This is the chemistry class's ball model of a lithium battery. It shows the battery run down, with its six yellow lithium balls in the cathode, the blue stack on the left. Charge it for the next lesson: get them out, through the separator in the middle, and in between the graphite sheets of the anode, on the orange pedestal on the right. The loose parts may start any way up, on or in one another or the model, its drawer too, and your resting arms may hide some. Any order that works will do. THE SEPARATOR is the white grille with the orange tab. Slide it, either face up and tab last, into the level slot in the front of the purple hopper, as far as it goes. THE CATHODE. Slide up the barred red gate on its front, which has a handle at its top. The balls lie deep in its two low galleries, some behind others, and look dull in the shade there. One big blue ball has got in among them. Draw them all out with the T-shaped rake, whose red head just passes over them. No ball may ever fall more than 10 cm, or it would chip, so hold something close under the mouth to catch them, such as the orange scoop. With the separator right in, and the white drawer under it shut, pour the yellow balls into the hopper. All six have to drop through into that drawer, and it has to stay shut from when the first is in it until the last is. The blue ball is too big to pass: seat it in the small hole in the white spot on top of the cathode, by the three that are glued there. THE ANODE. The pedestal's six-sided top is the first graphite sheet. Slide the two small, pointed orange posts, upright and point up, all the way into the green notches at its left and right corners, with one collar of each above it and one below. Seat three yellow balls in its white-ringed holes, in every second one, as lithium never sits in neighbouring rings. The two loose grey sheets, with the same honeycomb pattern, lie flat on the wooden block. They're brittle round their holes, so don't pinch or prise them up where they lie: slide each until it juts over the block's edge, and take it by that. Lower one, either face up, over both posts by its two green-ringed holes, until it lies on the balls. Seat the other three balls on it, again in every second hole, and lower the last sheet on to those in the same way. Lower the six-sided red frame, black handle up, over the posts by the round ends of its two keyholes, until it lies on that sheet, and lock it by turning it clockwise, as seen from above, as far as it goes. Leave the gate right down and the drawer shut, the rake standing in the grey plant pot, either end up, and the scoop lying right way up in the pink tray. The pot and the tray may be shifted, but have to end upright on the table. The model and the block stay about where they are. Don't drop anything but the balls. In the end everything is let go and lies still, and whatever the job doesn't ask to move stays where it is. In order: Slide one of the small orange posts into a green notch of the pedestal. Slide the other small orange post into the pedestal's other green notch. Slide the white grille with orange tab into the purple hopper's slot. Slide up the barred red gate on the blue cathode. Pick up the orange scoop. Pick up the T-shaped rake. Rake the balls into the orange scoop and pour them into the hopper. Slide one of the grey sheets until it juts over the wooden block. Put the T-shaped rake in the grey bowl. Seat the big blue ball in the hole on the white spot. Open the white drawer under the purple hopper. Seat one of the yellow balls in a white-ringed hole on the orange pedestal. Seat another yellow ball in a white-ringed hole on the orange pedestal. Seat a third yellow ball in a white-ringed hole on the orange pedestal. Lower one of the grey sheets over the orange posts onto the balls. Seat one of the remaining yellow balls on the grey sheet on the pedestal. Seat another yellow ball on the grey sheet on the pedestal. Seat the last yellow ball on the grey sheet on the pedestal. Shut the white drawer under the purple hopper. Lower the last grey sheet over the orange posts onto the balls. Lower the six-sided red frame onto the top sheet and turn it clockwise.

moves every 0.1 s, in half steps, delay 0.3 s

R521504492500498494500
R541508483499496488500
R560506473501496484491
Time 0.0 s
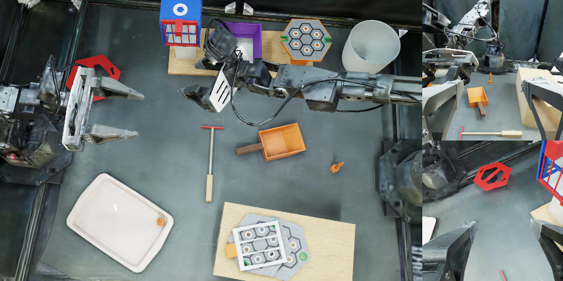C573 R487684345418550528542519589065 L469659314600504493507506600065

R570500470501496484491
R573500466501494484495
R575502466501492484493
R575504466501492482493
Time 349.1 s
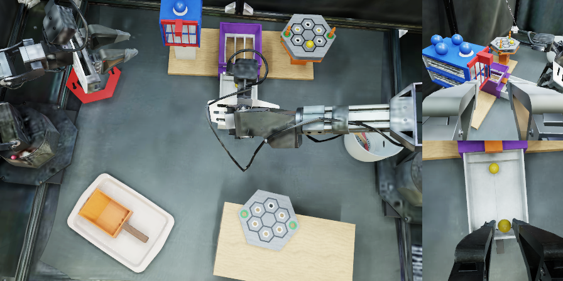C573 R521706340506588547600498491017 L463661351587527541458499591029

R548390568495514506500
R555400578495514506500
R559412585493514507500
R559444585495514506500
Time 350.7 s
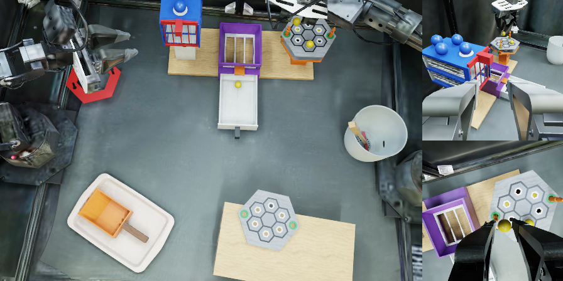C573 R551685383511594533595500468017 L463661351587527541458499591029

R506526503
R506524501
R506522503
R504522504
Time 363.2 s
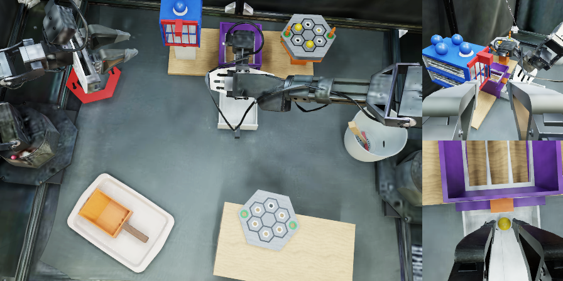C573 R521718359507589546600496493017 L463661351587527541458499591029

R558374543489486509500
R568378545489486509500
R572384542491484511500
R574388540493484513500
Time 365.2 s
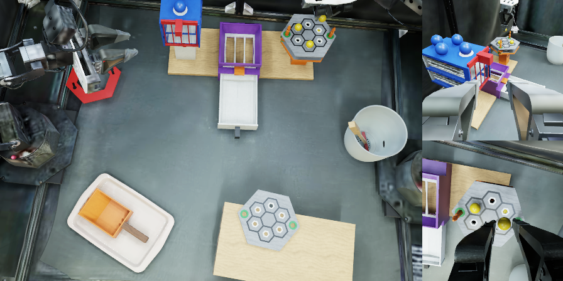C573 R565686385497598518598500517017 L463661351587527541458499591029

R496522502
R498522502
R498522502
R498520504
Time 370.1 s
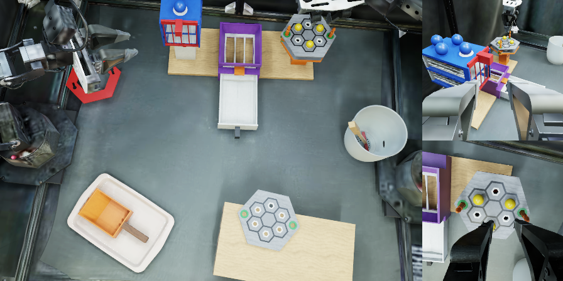C573 R562685379500598518599498514022 L463661351587527541458499591029

R470508448508502495500
R468510450508500497495
R465510445510502497495
R459514435512502497500
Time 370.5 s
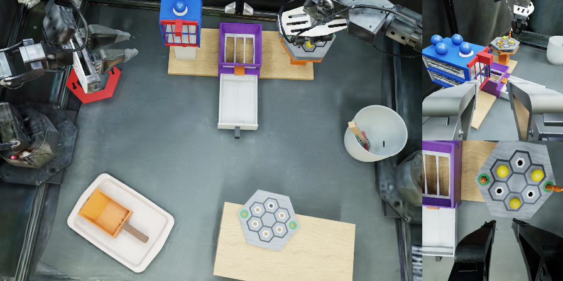C573 R553688366504597522599493512017 L463661351587527541458499591029

R467510447510500497500
R468516448510498497500
R468524448510502495500
R461532439512502495500
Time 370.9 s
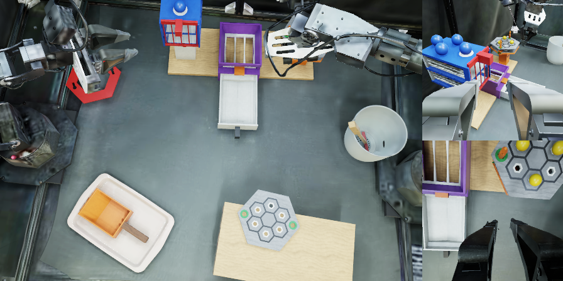C573 R546690356505596527599492509013 L463661351587527541458499591029

R470528450510498495500
R472534452510498495493
R470540452512502495493
R465546443514502495500
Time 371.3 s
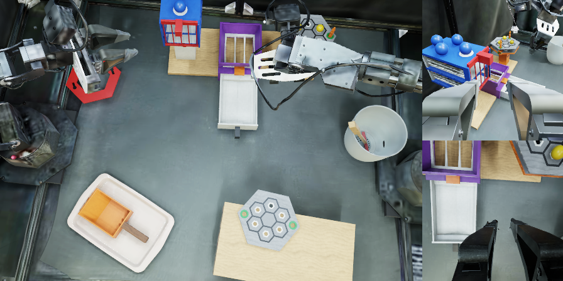C573 R540692349506594532599492506013 L463661351587527541458499591029

R474536454510500495500
R474538454510500497500
R472544454514502499500
R463548445516500499500
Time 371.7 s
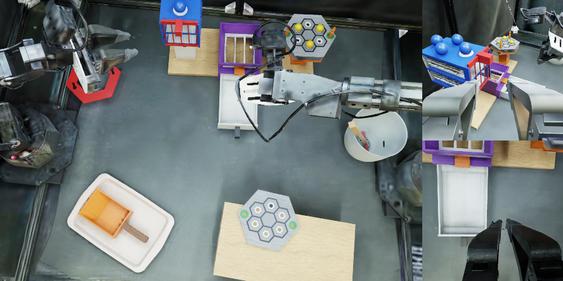C573 R535698340507592538600491504001 L463661351587527541458499591029

R474536456512498497500
R472536458512500501500
R466536455514502505500
R460540447517502507500
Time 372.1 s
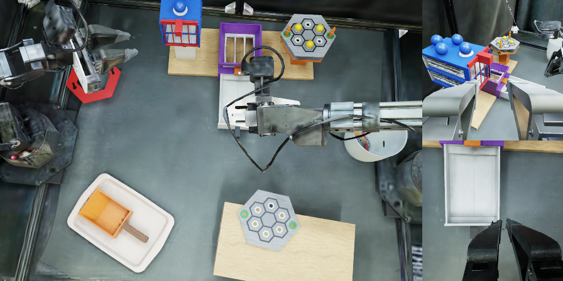C573 R529706331508589545600491501001 L463661351587527541458499591029

R466528455512498505500
R469528464512498505500
R472526474511500507500
R474528474511500507500
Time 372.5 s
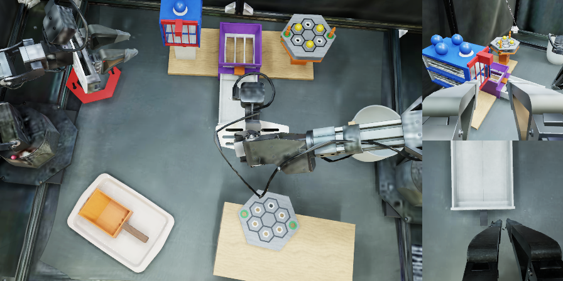C573 R524712324507586550600494498001 L463661351587527541458499591029

R478522474511498507500
R482514481508498505500
R487512493504498502500
R492512503
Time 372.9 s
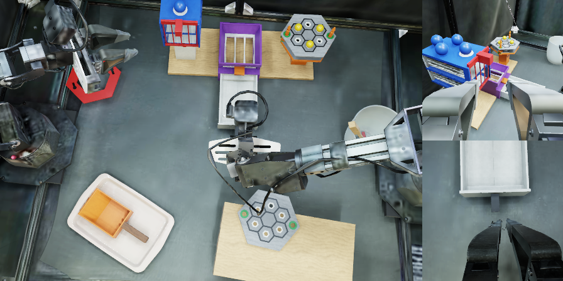C573 R520718319503583555600498497001 L463661351587527541458499591029

R497512508
R497510512
R497512512
R499512514
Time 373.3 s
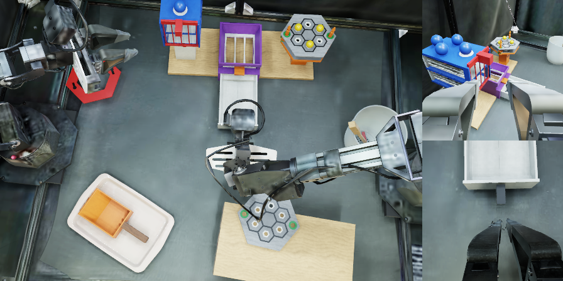C573 R518720317502583556600499498001 L463661351587527541458499591029

R501510512
R503504510
R504502506
R504502506
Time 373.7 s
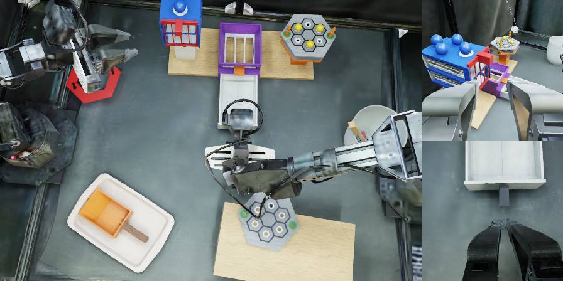C573 R518722319501583556600500498001 L463661351587527541458499591029

R506502505
R506502503
R504500504
R504500506
R504502502
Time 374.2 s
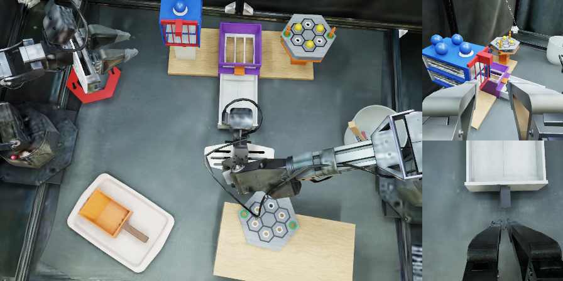C573 R517722319501583556600500498001 L463661351587527541458499591029

R504502502
hold
hold
hold
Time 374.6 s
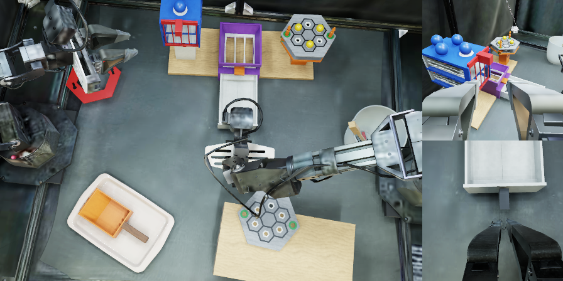C573 R518722320502583556600499498001 L463661351587527541458499591029

hold
R502500520
R501500540
R501500560
R502498570
R502498574
R502496576
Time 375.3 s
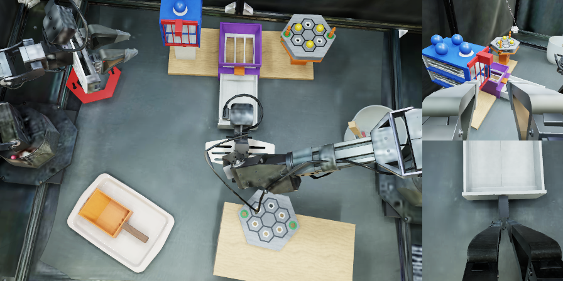C573 R518723323502582557600499497001 L463661351587527541458499591029

R502496576
R500494576
R500494572
R499494566
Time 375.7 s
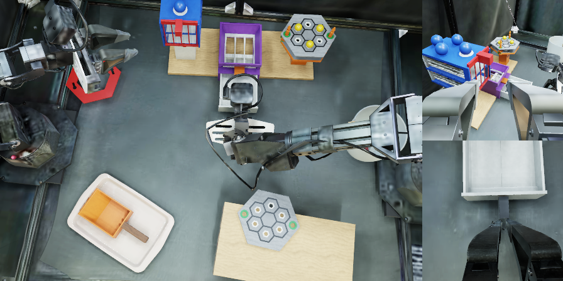C573 R519723335503583556600499497001 L463661351587527541458499591029

R494494549
R491492537
R488492529
R490494529
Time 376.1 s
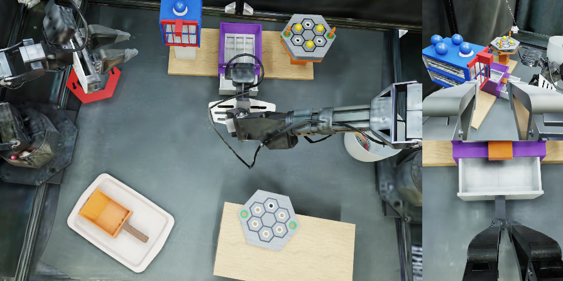C573 R520723348504583556600498497001 L463661351587527541458499591029

R492492529
R490490527
R490492527
R490492523
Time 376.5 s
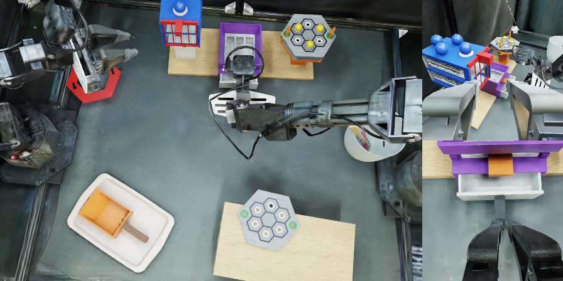C573 R520724351504583556600498497001 L463661351587527541458499591029

R492492523
R490492523
R490492521
R492492519
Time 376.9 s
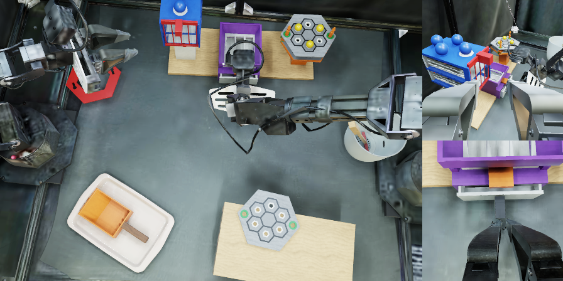C573 R521724354504583556600498497001 L463661351587527541458499591029

R489490513
R491490511
R491490513
R491490513
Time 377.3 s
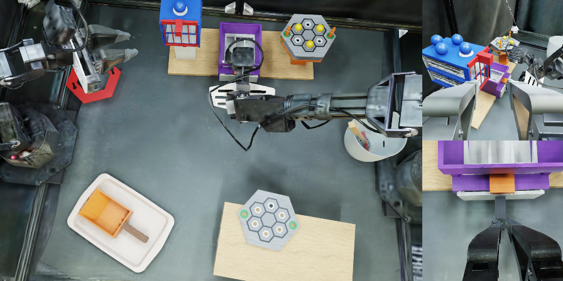C573 R520724355504583556600498497001 L463661351587527541458499591029

R491492513
R493490513
R497494512
R497492512
R501494512
